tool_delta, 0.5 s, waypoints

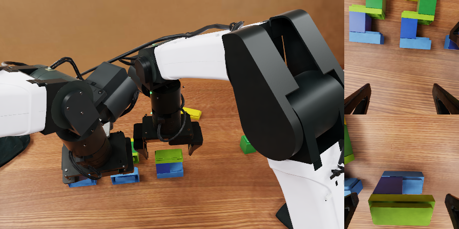R -23 479 407, -1 100 0, 100 1 8, 92. L -143 426 319, -4 95 30, 98 -1 18, 72. Camera 543, -2 66 75, 100 3 0

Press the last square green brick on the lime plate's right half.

R509508422504507500501 L478539501501584523514
